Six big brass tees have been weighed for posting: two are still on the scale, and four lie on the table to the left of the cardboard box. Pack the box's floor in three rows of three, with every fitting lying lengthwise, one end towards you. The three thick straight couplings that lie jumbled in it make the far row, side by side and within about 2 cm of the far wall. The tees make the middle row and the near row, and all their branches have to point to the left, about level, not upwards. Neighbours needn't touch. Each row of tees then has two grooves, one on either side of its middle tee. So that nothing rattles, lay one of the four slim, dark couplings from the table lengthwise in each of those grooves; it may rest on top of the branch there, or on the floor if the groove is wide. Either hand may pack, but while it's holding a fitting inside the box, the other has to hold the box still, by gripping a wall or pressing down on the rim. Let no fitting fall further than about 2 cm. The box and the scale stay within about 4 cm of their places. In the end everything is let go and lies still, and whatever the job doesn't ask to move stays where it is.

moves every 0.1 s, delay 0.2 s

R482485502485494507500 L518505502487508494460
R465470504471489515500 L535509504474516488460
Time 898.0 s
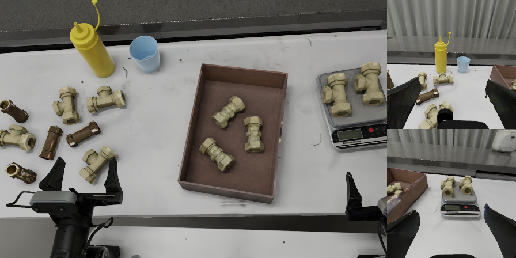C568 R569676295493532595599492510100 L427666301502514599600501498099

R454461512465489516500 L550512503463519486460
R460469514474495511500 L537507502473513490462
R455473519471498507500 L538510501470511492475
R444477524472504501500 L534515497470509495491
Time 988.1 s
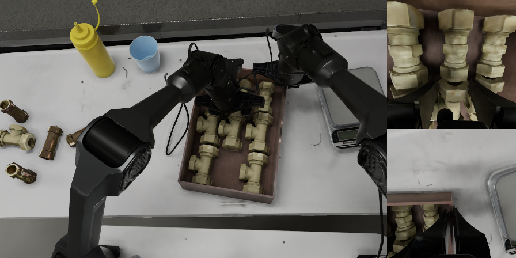C568 R534695352503598518598500481004 L504705337526596496595474481055

L498502500
L498501500
L499502500
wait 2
L495482499502503501500
L491463499503506501500
L473449497509517503500
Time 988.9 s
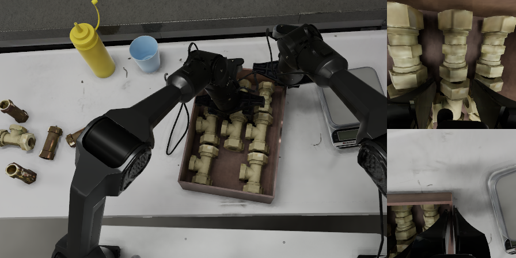C568 R534695352503598518598500481004 L504705337526596496595474481054

L459443495514528505500
L439453494516534508500
L426467492515535511500
L417481490512533514500
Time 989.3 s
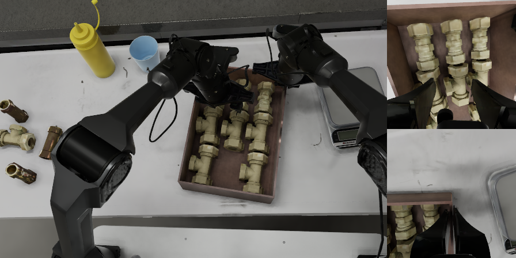C568 R534695352503598518598500481004 L496689337525597502589478461054

L414490490510530515500
L413496490508527516500
L413500490506525516500
L413504490504522516500
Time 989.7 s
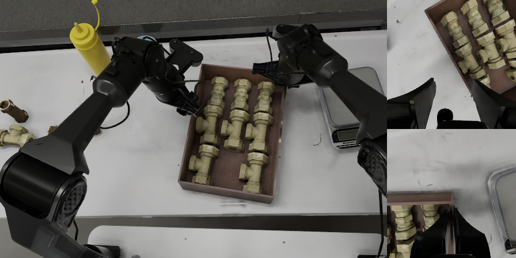C568 R534695352503598518598500481004 L469680336515598510571496430054

L414507491503520516500
L414510493501519517500
L413511493499518517500
L412513493496518517500
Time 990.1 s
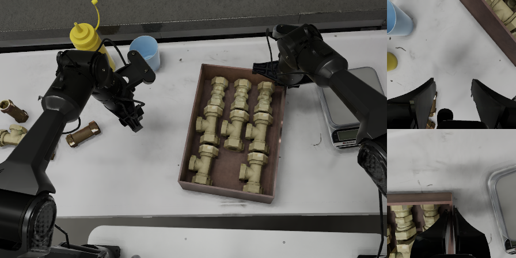C568 R534695352503598518598500481004 L437679333502599514550511414054

L412515492493517516500
L412517491490519516500
L412520490487520515500
L414523491484523514500
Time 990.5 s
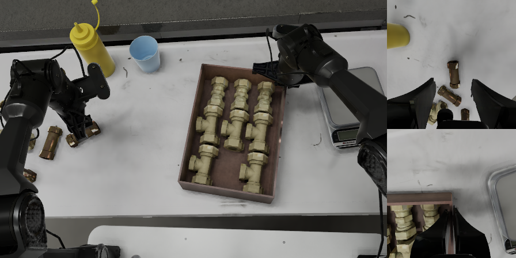C568 R534695352503598518598500481004 L408680331489599513532516407054

L415523492483526513500
L427524494481531511500
L439525494480535509500
L462519496485525506500
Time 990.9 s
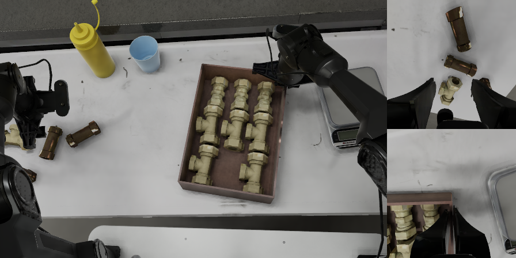C568 R534695352503598518598500481004 L385685329479598504509506401054

L479513498491514504500
L490508500495506503500
L493506500496503502500
L494506499496502502500
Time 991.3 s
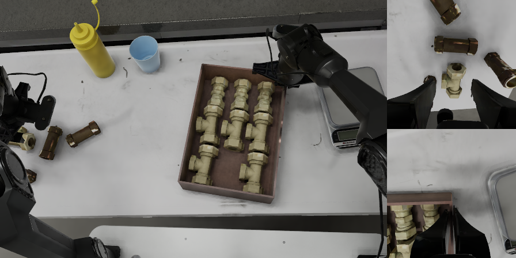C568 R534695352503598518598500481004 L375689328475597499484495401054

L494506499496502502500
L495505498496501501500
L497503499
hold
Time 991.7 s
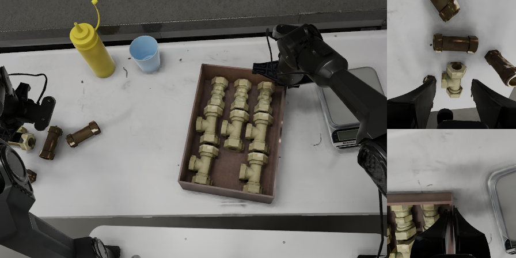C568 R534695352503598518598500481004 L373690328474596498483493402054

hold
hold
hold
L496514496500500500510
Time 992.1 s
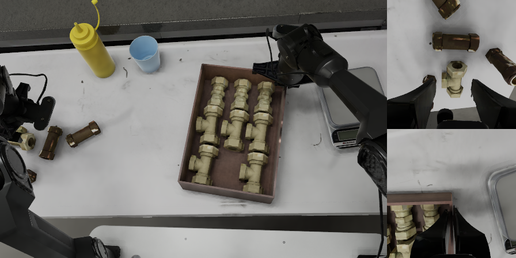C568 R534695352503598518598500481004 L373691329473596497483492402054

L491529493500500500510
L488538490499500500505
L487540491
L490533494
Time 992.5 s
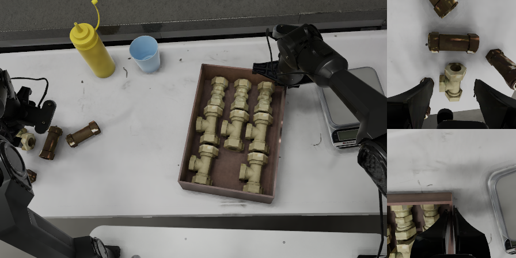C568 R534695352503598518598500481004 L371695327473596496482491402063

L492526496
L496516498
L498508498
L500503498
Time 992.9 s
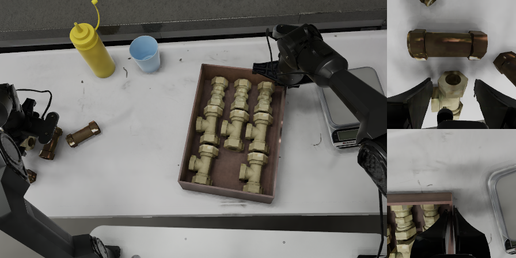C568 R534695352503598518598500481004 L368706326473596496481490402063

L500502497
L501502497
L501502497
L501502497
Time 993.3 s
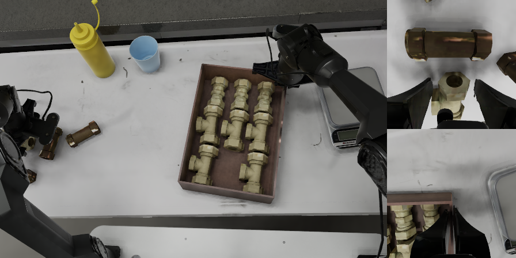C568 R534695352503598518598500481004 L368707326473596496481491402063

L500500499
hold
hold
hold
